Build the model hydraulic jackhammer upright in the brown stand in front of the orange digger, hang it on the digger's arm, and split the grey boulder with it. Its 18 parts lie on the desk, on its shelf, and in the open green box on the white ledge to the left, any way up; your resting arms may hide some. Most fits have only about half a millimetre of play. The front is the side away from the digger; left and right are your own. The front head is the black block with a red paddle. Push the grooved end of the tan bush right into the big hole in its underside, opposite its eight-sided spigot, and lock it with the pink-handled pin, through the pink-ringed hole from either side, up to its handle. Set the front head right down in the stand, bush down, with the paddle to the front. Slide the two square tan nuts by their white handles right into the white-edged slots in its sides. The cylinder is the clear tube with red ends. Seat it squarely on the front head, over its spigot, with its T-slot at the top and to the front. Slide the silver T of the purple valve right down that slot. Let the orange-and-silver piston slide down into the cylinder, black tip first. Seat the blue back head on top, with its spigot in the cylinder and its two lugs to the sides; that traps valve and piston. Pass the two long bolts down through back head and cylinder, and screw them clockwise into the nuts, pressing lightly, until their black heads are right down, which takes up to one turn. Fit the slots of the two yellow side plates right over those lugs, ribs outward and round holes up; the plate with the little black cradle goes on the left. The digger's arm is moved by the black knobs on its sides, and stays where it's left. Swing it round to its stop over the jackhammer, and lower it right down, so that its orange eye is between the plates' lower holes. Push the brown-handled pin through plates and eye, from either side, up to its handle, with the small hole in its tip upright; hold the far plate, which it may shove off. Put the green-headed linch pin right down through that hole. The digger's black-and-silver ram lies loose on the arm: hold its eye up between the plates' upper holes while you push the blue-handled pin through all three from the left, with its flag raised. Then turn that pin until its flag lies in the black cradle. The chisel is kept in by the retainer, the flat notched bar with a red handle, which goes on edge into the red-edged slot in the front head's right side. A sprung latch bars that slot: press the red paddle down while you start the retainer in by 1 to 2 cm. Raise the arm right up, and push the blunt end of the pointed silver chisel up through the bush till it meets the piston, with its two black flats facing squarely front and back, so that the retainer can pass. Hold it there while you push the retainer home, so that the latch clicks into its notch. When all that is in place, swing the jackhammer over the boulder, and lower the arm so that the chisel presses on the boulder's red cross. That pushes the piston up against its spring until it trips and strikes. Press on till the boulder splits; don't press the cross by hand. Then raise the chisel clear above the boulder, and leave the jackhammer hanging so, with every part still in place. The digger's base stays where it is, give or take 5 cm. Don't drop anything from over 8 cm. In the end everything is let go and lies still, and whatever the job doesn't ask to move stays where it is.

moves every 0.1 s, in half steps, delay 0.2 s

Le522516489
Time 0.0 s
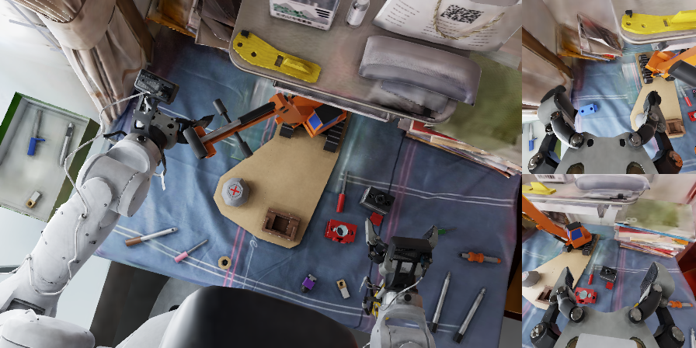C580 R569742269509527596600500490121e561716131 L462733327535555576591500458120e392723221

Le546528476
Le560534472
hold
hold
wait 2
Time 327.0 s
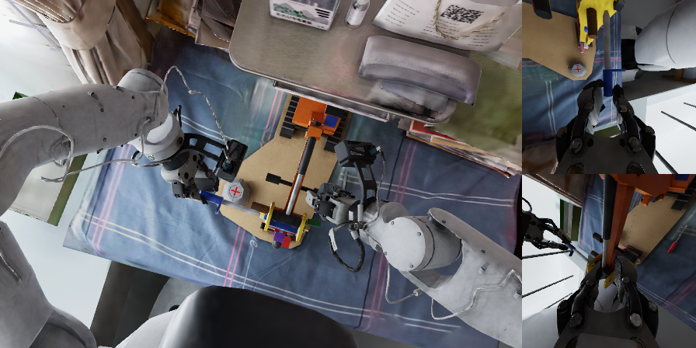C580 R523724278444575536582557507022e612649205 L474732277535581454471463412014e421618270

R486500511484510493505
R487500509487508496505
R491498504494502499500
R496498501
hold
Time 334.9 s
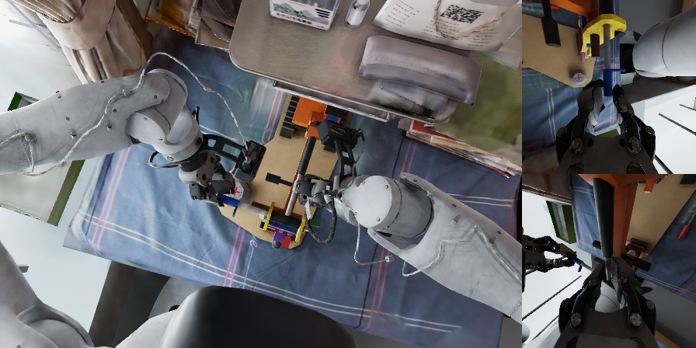C580 R516728282450583524583554488011e604646219 L482732275536580451471460413014e392654275

hold
hold
L509500496491500504490
L519500492483500506490
L525500491479500506490
L525502491477500509490
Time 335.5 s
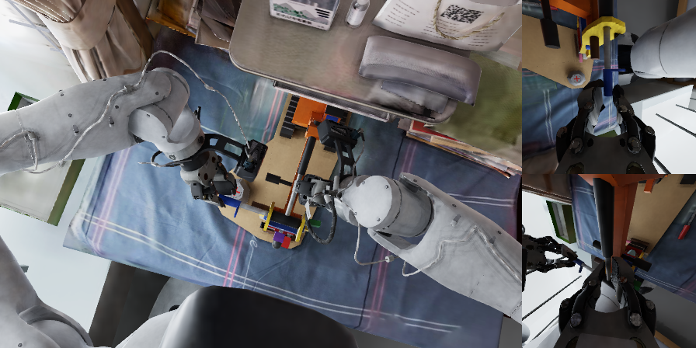C580 R516728282450583524583554488011e604646219 L483731275535578448472456415014e394656276

L523502491479502508490
L519502494483502506490e536522515
L517502494485500505490e527524511
L519502492486500503490
L517502494488500502490
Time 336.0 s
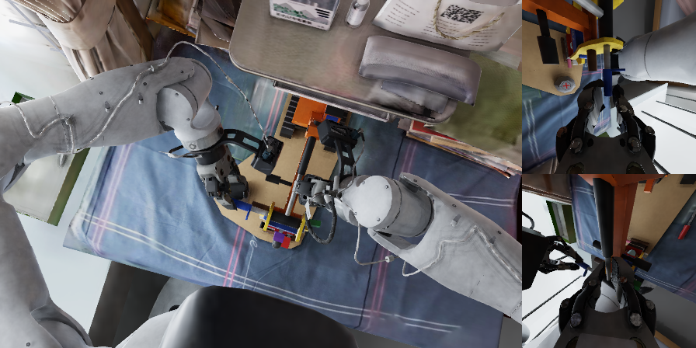C580 R516728282450583524583554488011e604646219 L488731273530569435475440424014e404658281

L515500495489500504490
L513500495491500504490
L507502496
L504502497
L502500500
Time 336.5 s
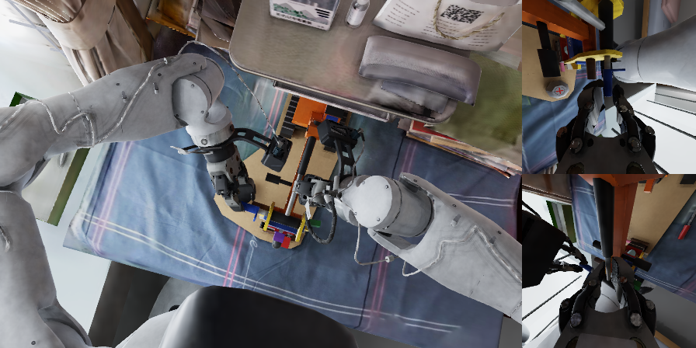C580 R516728282450583524583554488011e604646219 L491731272528564429477432430014e410660283

hold
L507500496
L511500496496500501490
L513500495
L513500495
L515500495
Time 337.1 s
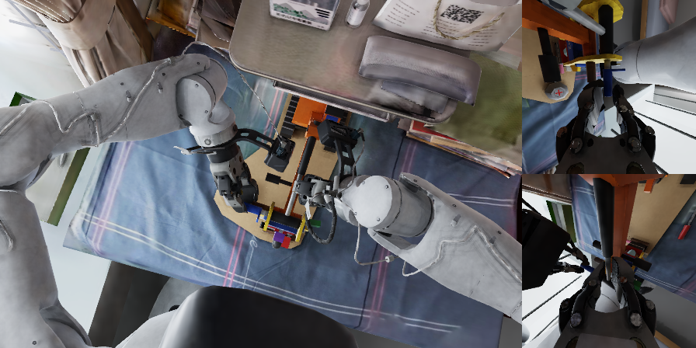C580 R516728282450583524583554488011e604646219 L493731271528563428478431431014e411660283

L511500496
L505500497
hold
hold
L506500499
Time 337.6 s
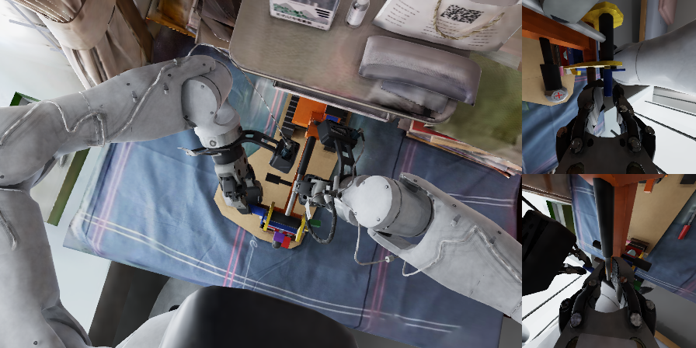C580 R516728282450583524583554488011e604646219 L495731271528563427478431432014e413661283

L507500496
L509500496
L509500496
L507500496
L504500499
L504500499
L504500497
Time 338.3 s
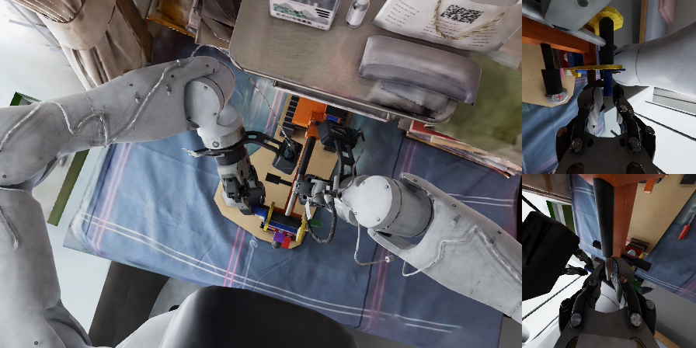C580 R516728282450583524583554488011e604646219 L496731270528563427478431431014e413661283

L504500497
L504500497
L504500497
L504500499
L504498499
L504498497
L504500497
L504500499
L504498499
R498500500500500500514 L504500499511500496490
R498500500500500500511 L504500499523500491490
R500500500500500500508 L502498500529500490490
R506506501 L502498500529500490490
R512496498 L502496500527500491490
R517488494 L502498500523500491490e467504488
R520486498 L502498500517500493490e471506489
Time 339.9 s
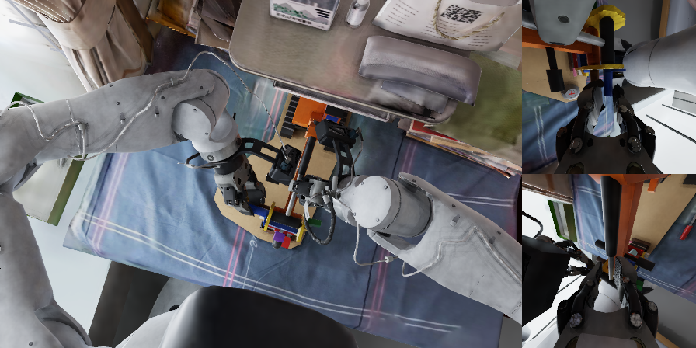C580 R515726282449582524583555489021e604646219 L496732271532575442473448419014e407658281

R521490502 L502498498513498493490
R520492500 L502498498511500496490
R520492500 L502498500511500496490
R518494500 L502498500511500496490
R519496502 L502498500511500496490
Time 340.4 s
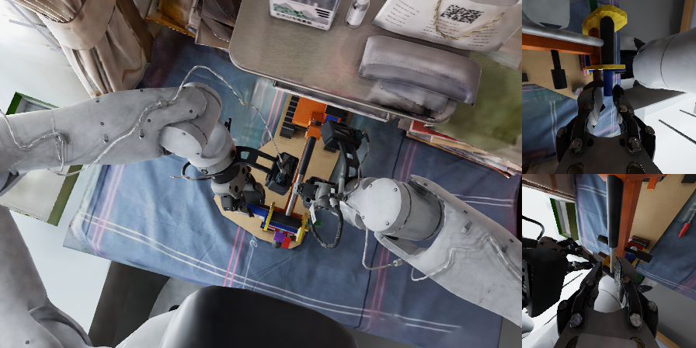C580 R517722280448582524583555489021e605644216 L496732271536581453471462412014e400658279

R517500503 L502498500519500494490
R513504504 L502498500527500491490
R513508504 L502498500529500490490
R511508504 L502498500529500490490
R511508504 L502498500529500490490
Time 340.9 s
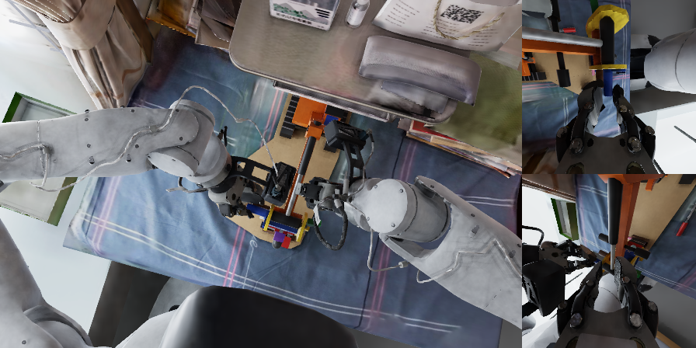C580 R518720280448582524583555489021e606644214 L496732271541585468469479407014e396658277

R511508504 L502498500528500488490
R511508504 L502498500528500488490
R511508504 L502498500529500490490
R511506504 L502498500517500494490
R507504503
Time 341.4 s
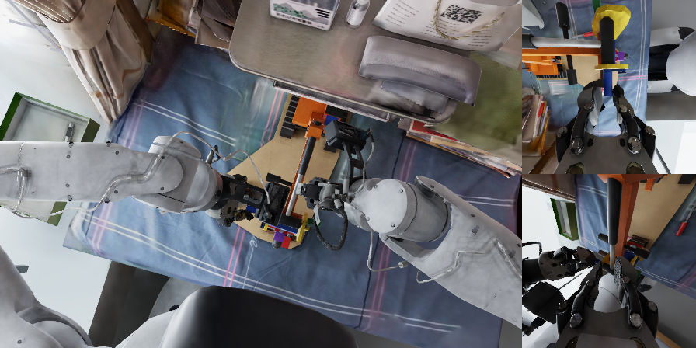C580 R518720280448582524583555489021e606644214 L496732271548587491469507405014e389658273

R504502501
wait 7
L502500500500500498514
L502500500500500498514
L500500500500500500512
hold
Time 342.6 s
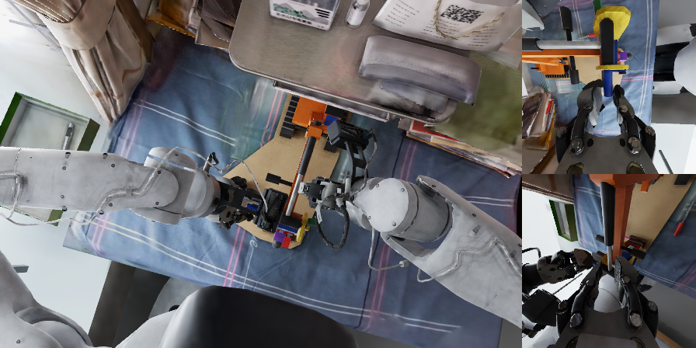C580 R520721280449583524583554488021e606644214 L497732271550586495469512406020e388658272

hold
hold
hold
hold
hold
hold
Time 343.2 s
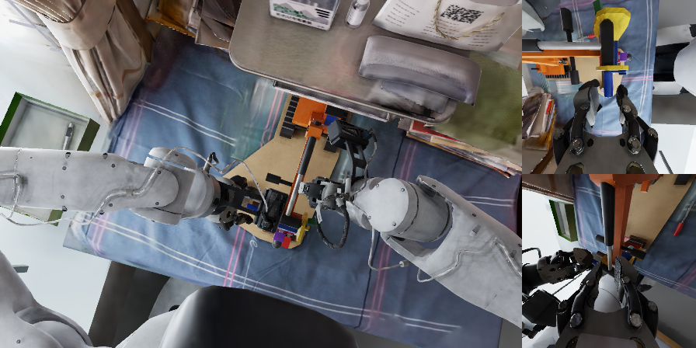C580 R520721280449583524583554488021e607644213 L497732271550586495469512406027e388658272

hold
R529498490505500495500 L492486500
R558496482510502490500 L484472501
R569494476512502489500 L480464504
R540494484507500494500 L489476504
R540502486507502494500 L476500491501502506500
R555510481510502490500 L458518476501504514500
R567514476512504487500 L451524469499504516500
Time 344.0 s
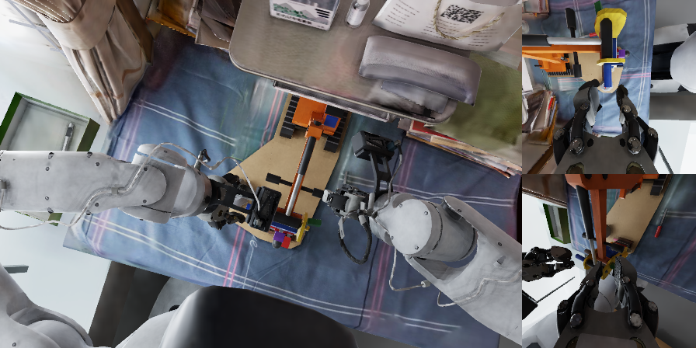C580 R532721277456584531587549491021e612645202 L493727271549587495468512406027e384656269

R549530480510504490500 L452532465499506516500
R534550485508504490500 L454542462499508516500
R527562484508504490500 L453548460497508517500
R516544487505502495500 L468532472498504513500
R510548488503502495500 L480540473499508506500
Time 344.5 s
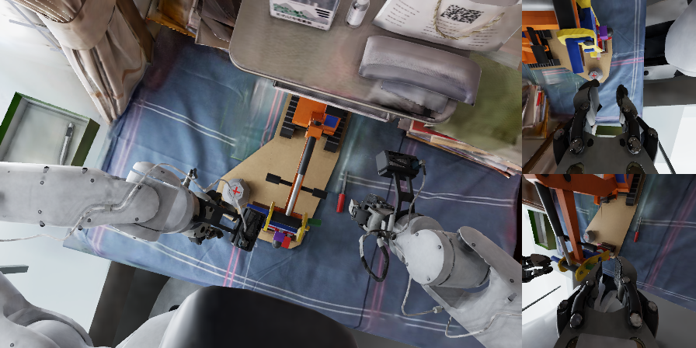C580 R545728274466585541591540493021e616650192 L481735263536593493462508408027e382657267

R513560495506504491500 L488556470500516502500
R514574487504504491500 L483568458498520502500
R505548487 L488544470498512502500
R502550491501502494500 L501542475497512496500
R504562501504504489500 L516552480500518490500
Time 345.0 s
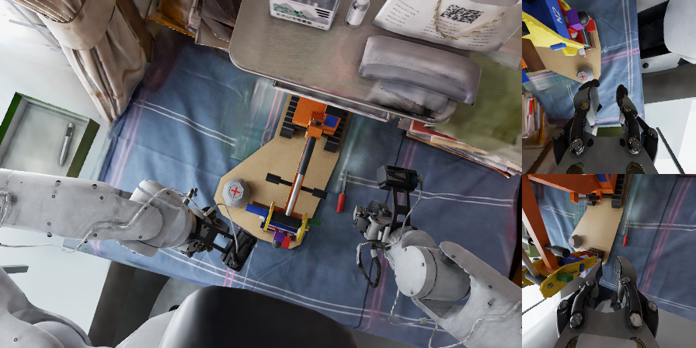C580 R549742272474584547594534491021e616655193 L476747257531595491452507412027e383661268

R503578495502504487500 L515564474500522490500
R499550494500502492500 L507540482499514494500
R496548499500502492500 L509538484497512495500
R496560511504504487500 L518548488500518488500
R493576507503506485500 L518560480500522488500
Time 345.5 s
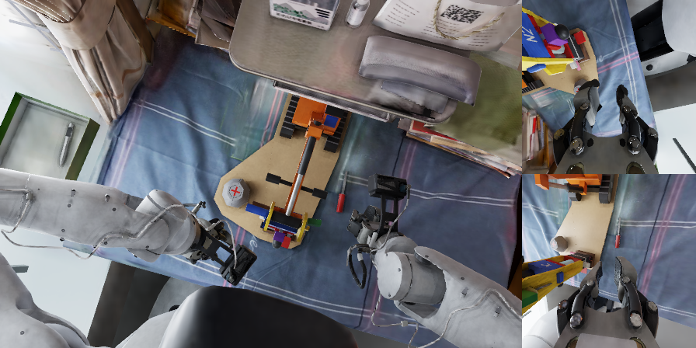C580 R551755272483585550596526489021e615659202 L480757253536592487441512420027e385667270

R490548500500502492500 L507540484499512494500
R488548500498502490506 L511538485498512492500
R491560514501504485506 L520546488502518487500
R482574512501504485505e454550575 L521558483500520488500
R487548505500502492500e466526552 L512538487498512492500
